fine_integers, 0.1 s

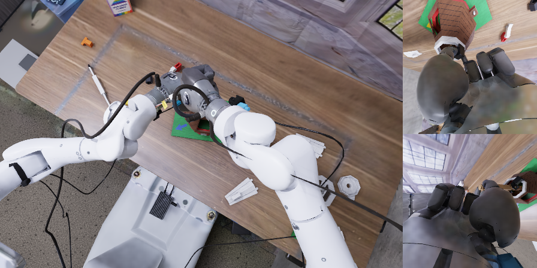R 578 -11 326, 77 1 -64, -2 -100 -4, 12, tips -32 -156 234, -32 -175 235, -13 -152 139, 9 -147 136, 26 -157 126. L 567 17 181, 12 -33 -94, 94 35 0, 13, tips -32 147 234, -33 169 234, -12 143 142, 9 141 144, 23 151 131. Camera 318 -134 956, 20 11 -97, 48 -88 0
57815,-1050,32604,-28185,545,-13299,1173,-3206,-15574,23354,-3163,-17455,23511,-1346,-15180,13914,874,-14719,13611,2632,-15699,12574,56661,1697,18097,16130,23265,-2924,1316,-3248,14747,23421,-3277,16880,23440,-1185,14348,14230,923,14143,14383,2331,15097,13136

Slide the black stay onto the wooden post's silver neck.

57806,-1044,32602,-28182,537,-13280,0,-3207,-15559,23361,-3150,-17418,23495,-1347,-15182,13912,874,-14719,13611,2632,-15699,12574,56735,1766,18346,16130,23265,-2924,0,-3247,14744,23423,-3274,16871,23436,-1186,14351,14226,923,14143,14383,2331,15098,13136
